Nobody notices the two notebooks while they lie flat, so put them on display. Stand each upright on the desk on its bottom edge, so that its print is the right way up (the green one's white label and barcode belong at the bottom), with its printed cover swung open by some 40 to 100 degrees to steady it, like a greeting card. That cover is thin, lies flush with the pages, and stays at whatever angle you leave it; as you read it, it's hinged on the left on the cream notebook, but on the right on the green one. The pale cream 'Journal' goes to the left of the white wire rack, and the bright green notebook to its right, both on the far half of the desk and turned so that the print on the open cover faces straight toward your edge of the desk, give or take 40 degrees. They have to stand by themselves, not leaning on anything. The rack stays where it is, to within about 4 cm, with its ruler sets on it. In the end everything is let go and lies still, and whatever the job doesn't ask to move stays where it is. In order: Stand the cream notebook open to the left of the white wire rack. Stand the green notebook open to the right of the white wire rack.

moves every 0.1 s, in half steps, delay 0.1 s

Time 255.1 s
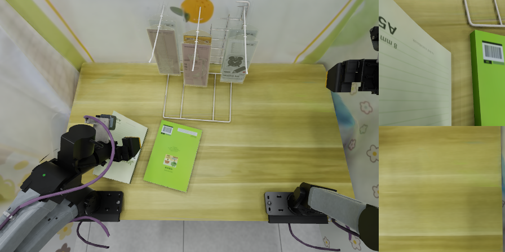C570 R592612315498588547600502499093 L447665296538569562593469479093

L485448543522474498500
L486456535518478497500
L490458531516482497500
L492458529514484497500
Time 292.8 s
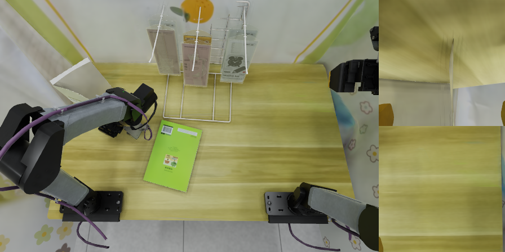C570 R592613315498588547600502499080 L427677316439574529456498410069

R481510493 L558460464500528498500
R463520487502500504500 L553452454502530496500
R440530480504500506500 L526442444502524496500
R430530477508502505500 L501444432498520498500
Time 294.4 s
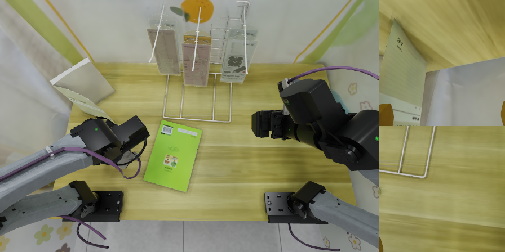C570 R548635298485585551599511511080 L425659291450578537448508415069

R436526497517518511500 L431486463499460490500
R434530497515518509500 L433486461499460490500
R434534497515518509500 L435486461499460490500
R432534497515518509500 L439486460499462490500
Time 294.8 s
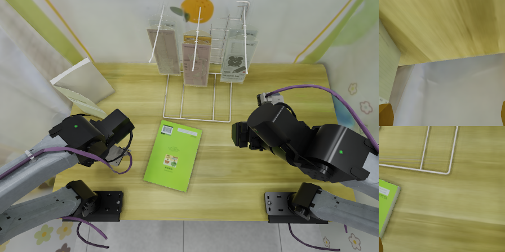C570 R536640294482583554598514511080 L417657289448581529464511407069

R431534495515516511500 L439488460499462490500
R429532495515516511500 L441488460499462490500
R429532495515514511500 L443490460499464490500
R429532493515514511500 L445490460497466488500
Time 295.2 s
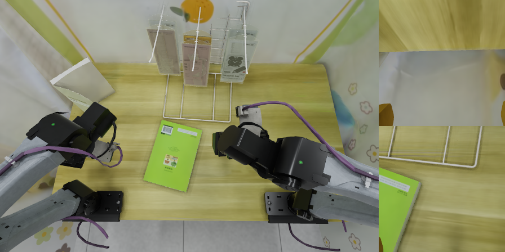C570 R523647290480580556598517510080 L408656286448583521483514402069

R429534493515512511500 L447490462497468488500
R429534491517512511500 L449488462497470488500
R429536491517512511500 L453488463499472488500
R429536491515510511500 L456486467501472488500
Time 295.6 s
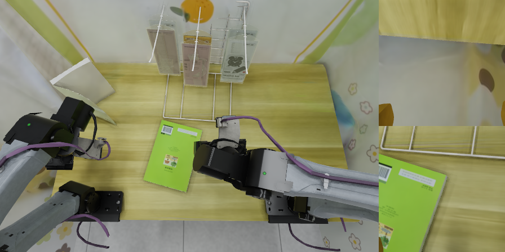C570 R511653286478578558597520510080 L400655282449585511502514401069

R433530493515510511500 L460484471503474488500
R450514500515510511500 L474484480503482490500
R454506501515510511500 L489484491505492492500
R456498503513510511500 L498484498508498493500
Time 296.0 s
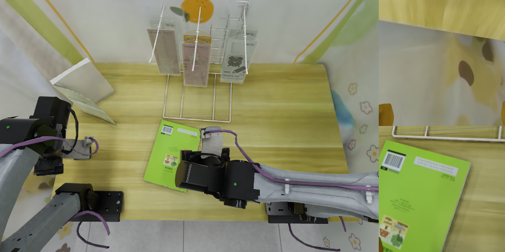C570 R503660283477576560597522510080 L395655278451587503513511401069

R456498501513508509500 L500482500510498495500
R460498501513506509500 L500482500512496495500
R468496502513506507500 L500482500512494495500
R474496504511506507500 L500482500512494497500
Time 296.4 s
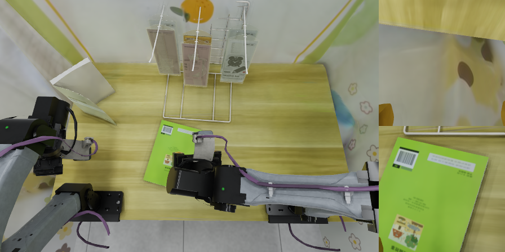C570 R498662282475575562597524510080 L395656278451587503511510401069

R474494506510506505500 L498482502512494497500
R476494504510506505500 L498482500512494497500
R476496504510506505500 L498482500512494497500
R478496504510506503500 L498482500512494497500
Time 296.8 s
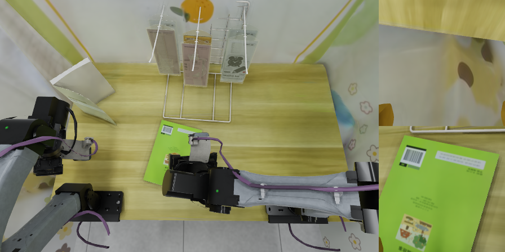C570 R495663281474574562596525510080 L395656278451587503511510401069

R484494505510506503500 L498482500512494497500
R488490507510506503500 L498482500512494497500
R492490507510506503500 L498482500512494497500
R494490506510506501500 L498482500512494497500
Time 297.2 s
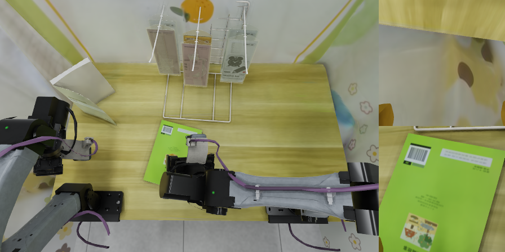C570 R493663281474574562596526510080 L395655278452587504512511401069

R494490506510504501500 L498484500510494497500
R495490508510504501500 L500490500504496498500
R495490508510504501500
R495492508510504501500
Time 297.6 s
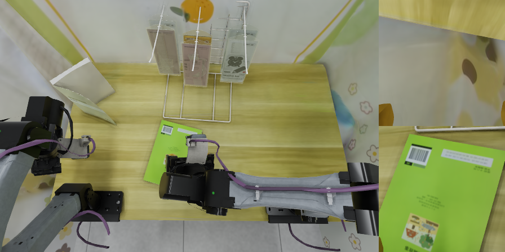C570 R493663281473573563596527510080 L395653279452588507513516402069

R497492508510504499500 L500500496
R497492508510504499500 L500500496
R497492508510504499500 L500500496
R497492508510504499500 L500500496
R497492508508504499500 L500500496
R496492506508504499500 L500500494
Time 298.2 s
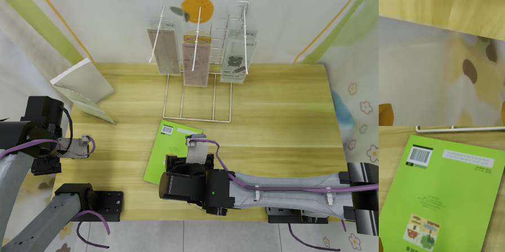C570 R493663281473573563596527509080 L395653279452588508514516402069

R496492506508504499500 L500502496
R497492508508504499500 L500502496
R497492508510504499500
R497492508508504499500
R496492506508504499500
R496492506508504499500
R497492508508504499500
R496492506508504499500
R496492506508504499500
R496492506508504499500
R497492508508504499500
R496508502510506499500
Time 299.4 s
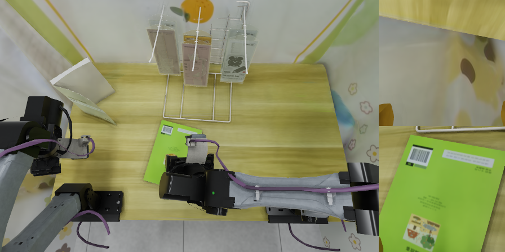C570 R493663281473573563596527509080 L395653278453588507514515402069

R496526496508506499500
R500554494508506499500
R508576497506504500500
R516588501506504498500
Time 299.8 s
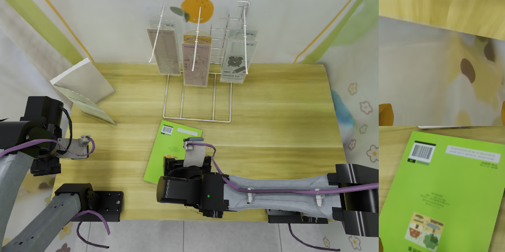C570 R492669280474572564596527509080 L395653278453588507514515402069

R516586503506504500500
R504566506506504504500
R498550506506504504500
R488534507506504504500
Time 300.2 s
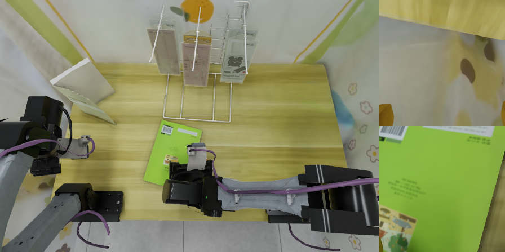C570 R493681280475573564596526509080 L395653278453588507514515402069

R485528509506504504500
R481518511506504502500
R475508514506504502500
R469494516506504502500
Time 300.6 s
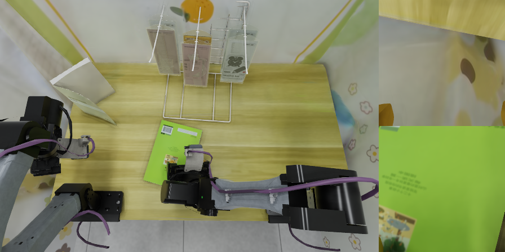C570 R491685280475573564596526509080 L395653278453588507514515402069

R469486518506504502500
R471478516506504502500
R475474516
R479468518506502498500
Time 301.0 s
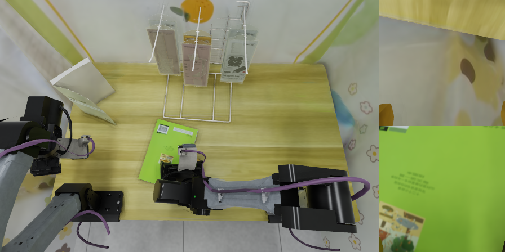C570 R485682280473572564595528509080 L395653278453588507514515402069

R481464517506502496500
R485460519506502494500
R489456519506502494500
R491454519506502494500
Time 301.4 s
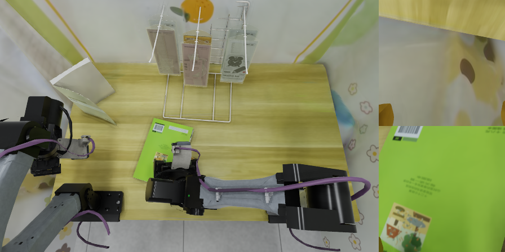C570 R481676281472571564595529509080 L395653278453588507514515402069

R493452519504502494500
R509462519500512504500
R525472518497522514500
R539494517494532525500
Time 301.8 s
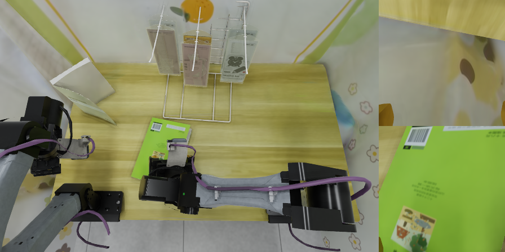C570 R479672282473571565595530506080 L395653278453588506514515402069

R549510516490538531500
R541526519488540533500
R526530524489542537500
R496518526491538537500
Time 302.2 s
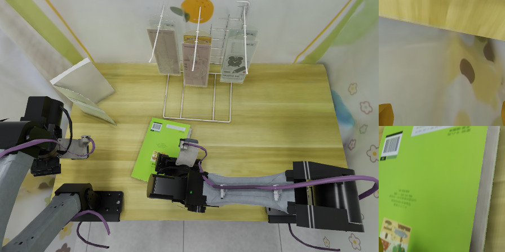C570 R485676283475572565590542489080 L395653278453588506514515402069

R478512526492532533500
R470502524493522521500
R462488523497514510500
R468468528500510504500
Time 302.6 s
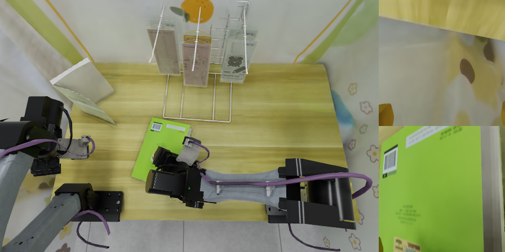C570 R480675286473570566582553478080 L395653278453588506514515402069

R484462533500508496500
R501466540503506484500
R507470546506506473500
R504470550511506463500
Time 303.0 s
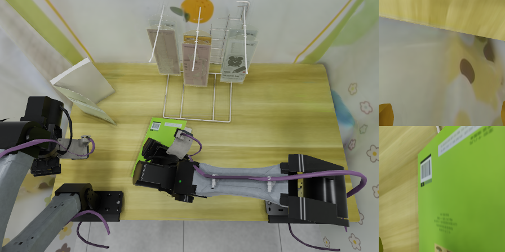C570 R474666291472568568579556475080 L395653278453588506514515402069

R504470552517506453500
R502468560520506446500
R505468566524508442500
R503468574522508446500
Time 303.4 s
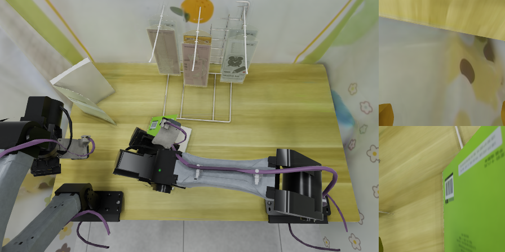C570 R467658298482566573585548477080 L395653278453588506514515402069

R500468576518506449500
R514486559513504457500
R529502538509504463500
R541516517506502468500
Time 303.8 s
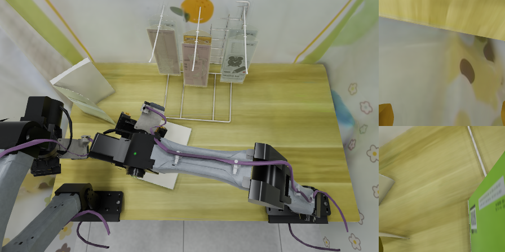C570 R463652306490563577589541478080 L395653278453588506514515402069

R531516510504502474500
R523514510505502480500
R521512511505502482500
R519512511505502484500
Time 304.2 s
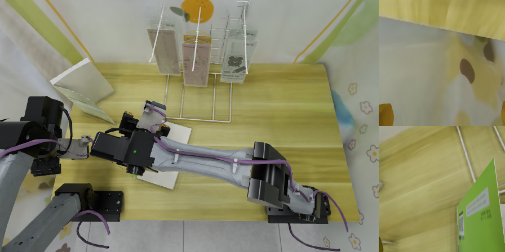C570 R464653306493564577590537478080 L395653278453588506514515402069

R519512511505502484500
R519512511505502484500
R519512511505502484500
R519512511505502484500
R519512511505502484500
R515510511505500486500
R511506509503500490500
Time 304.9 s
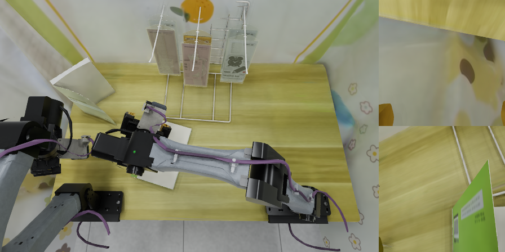C570 R466654306496563578592533478080 L395653278453588506514515402069

R507502508
R506502506
R504502506
R504502506
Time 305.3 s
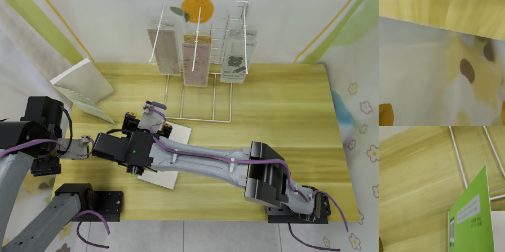C570 R466654307497562578592531478080 L395653278453588506514515402069

R504502504
R504502504
R504502504
R504502504
R504502504
R504502504
R504502504
R504502504500502498460
R504502504500502498460
R502502504500502498460
R502504504500502500460
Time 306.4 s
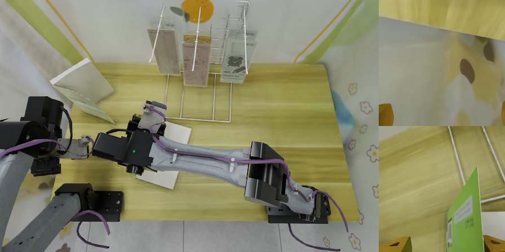C570 R466654307498562578593531478031 L395653278453588506514515402069

R502504504500502500469
R502506504500502500493
R500504504
R500504504
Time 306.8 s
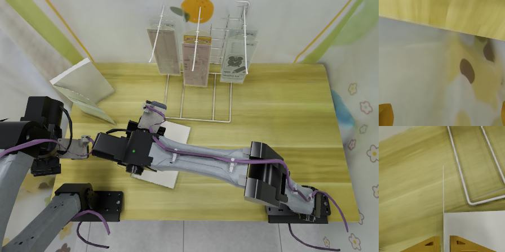C570 R466653307498562578593531478002 L395653278453588506514515402069

R500504504
R502504504
R502504504
R502504504
R502504504
R502504504
R502504504
R500504504
R500504504
R500504502
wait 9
R500484502
R500464500
R497460480500492500499
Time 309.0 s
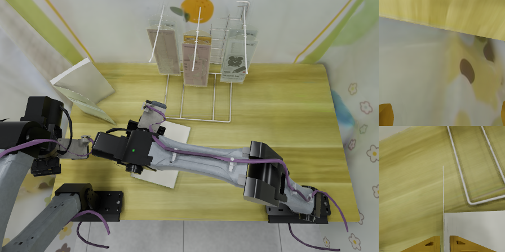C570 R466654307498563578593530478002 L395653278453588506514515402069

R493458462498484502499
R490456443496476504499
R491454430494470504499
R486450411494460504499
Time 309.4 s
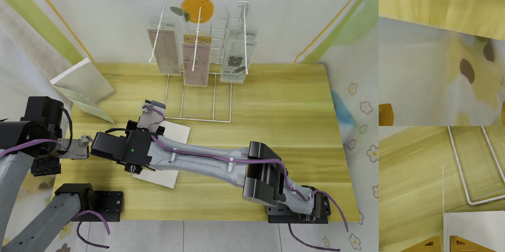C570 R466653306497563578593530480002 L395653278453588506514515402069

R481446399490454503499
R480448393488448505499
R478448395486446507499
R482448395483442509499
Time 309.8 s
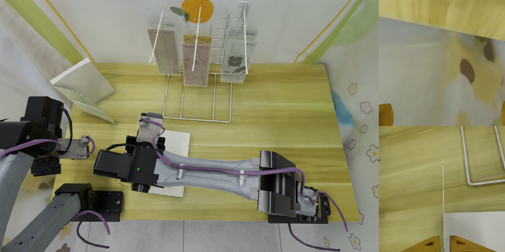C570 R465653295487564576597525496002 L395653278453588506514515402069

R480444393481438511499
R480446391477436516499
R480446389473434518499
R480446391471432518499
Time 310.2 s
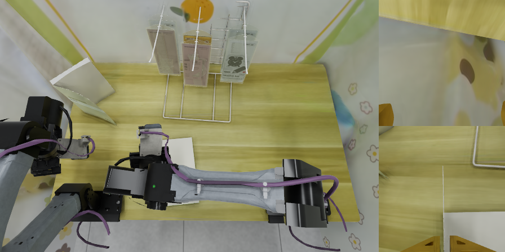C570 R467652285474568569597519518002 L395653278453588506514515402069

R480446391471430518499
R484446393471428518499
R488446393469428516499
R492448394469426514499
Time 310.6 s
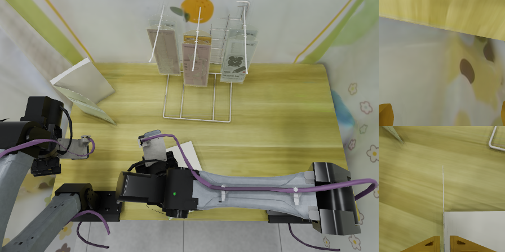C570 R469652277462573556591517539002 L395653278453588506514515402069

R496450396467426514499
R503452400467424512499
R509450403467426512499
R515452409467426510499
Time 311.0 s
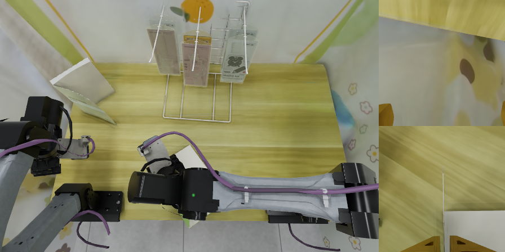C570 R472651269453580538578518560002 L395653278453588506514515402069

R524454416469426508499
R534454421468426504499
R542456421470426502499
R553456424470428500499
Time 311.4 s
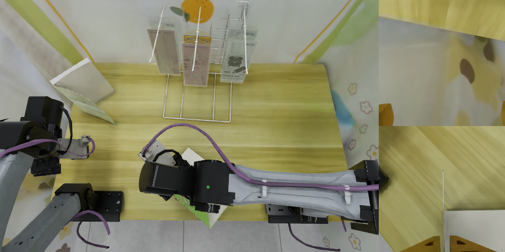C570 R476651265450585519562519576002 L395653278453588506514515402069

R563458425472428498499
R573460431471428494499
R583462434473430492499
R594464441475430488499
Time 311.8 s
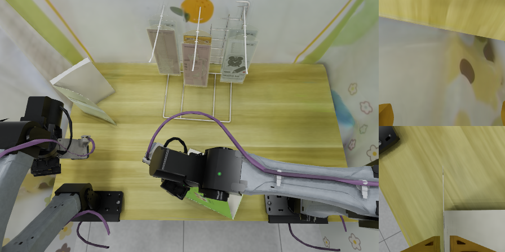C570 R483651262455589500542521589002 L395653278453588506514515402069

R598460445477432488499
R605456452479434487499
R613454458481434487499
R618454463481438485499
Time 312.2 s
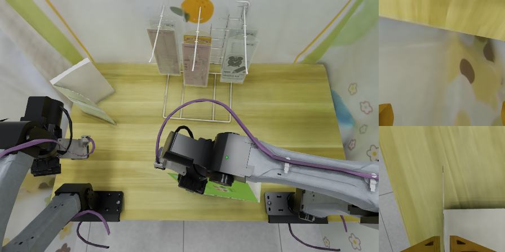C570 R495652262468594487520520596002 L395653278453588506514515402069

R618452467483442487499
R600456465483452489499
R598454469485456491499
R600452473487458493499
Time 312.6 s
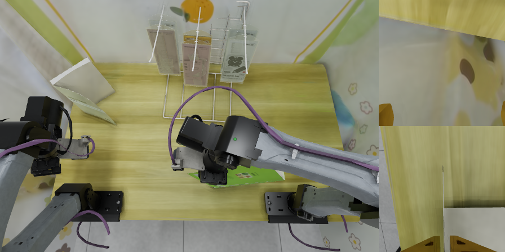C570 R508652264484597480502520598002 L395653278453588506514515402069

R599452477487462493499
R605456484489464493499
R609462488491464491499
R612466494495464488499
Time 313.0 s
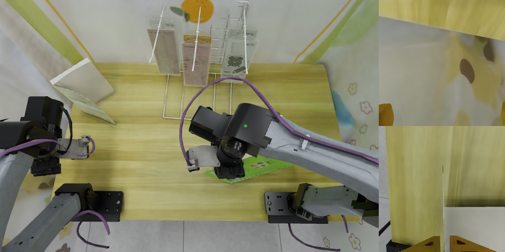C570 R519650267492597477488522597002 L395653278453588506514515402069

R616472500499466486499
R618478501501468484499
R617482504501470482499
R615484508503472482499
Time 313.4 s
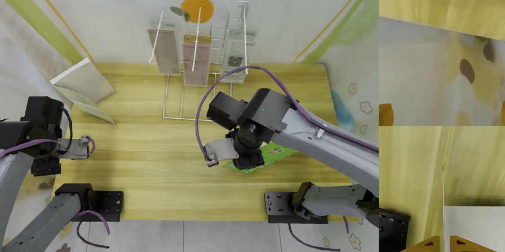C570 R532650274501598480478519596002 L395653278453588506514515402069

R613484512505472484499
R609486512507474483499
R609488512505474484499
R605492510503476484499
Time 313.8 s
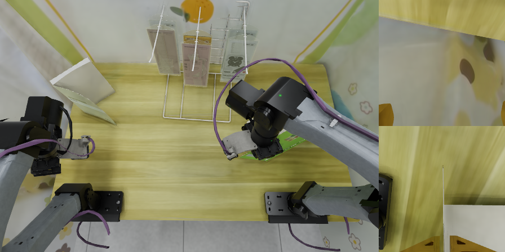C570 R546651281511598486471517594002 L395653278453588506514515402069

R599494507503478484499
R576490495501482488499
R562488494503484492499
R552490496504486494499
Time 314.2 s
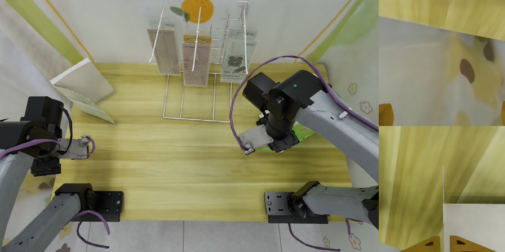C570 R557653286519597487466519592002 L395653278453588506514515402069

R550492498506488496499
R542492499506490496499
R534490498508492497499
R528488498508492499499
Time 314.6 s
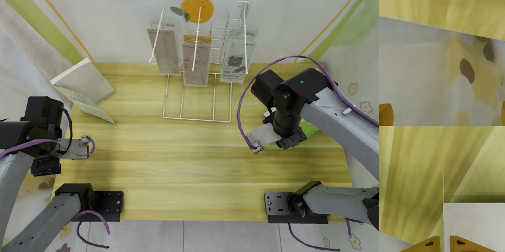C570 R563654288524596488464520591002 L395653278453588506514515402069

R524490498508494501499
R524490498508494501499
R522490498508496501499
R520490497510496501499
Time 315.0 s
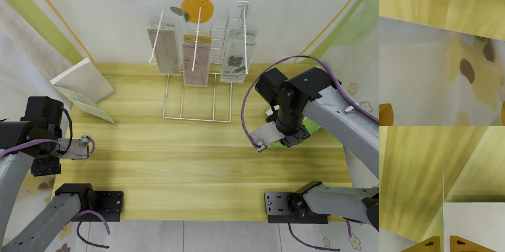C570 R565655290525596489463520590002 L395653278453588506514515402069

R514488493508496501499
R509486491508496501499
R507484489508498503499
R507484489508498503499
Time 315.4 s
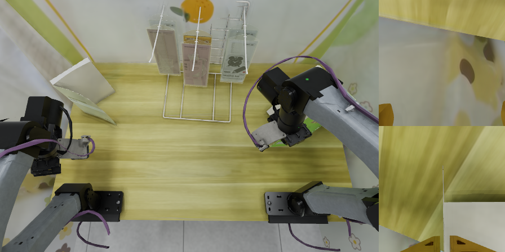C570 R566655290526596489462520590002 L395653278453588506514515402069

R507484489508498503499
R505484490508498503499
R505484488508500503499
R505484488508500503499
R505484488508500503499
R505484488508500503499
R505484488508500503499
R505484488508500503499
R505486490506500504499
R503490492
